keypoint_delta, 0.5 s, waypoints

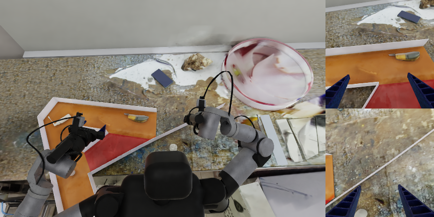R 174 907 365, -5 88 47, 99 11 -11, 66. L -334 851 322, 19 56 80, 98 -2 -22, 103. Camera 1078, 1 90 43, 100 -1 0

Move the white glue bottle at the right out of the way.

R393515457521538408505519373
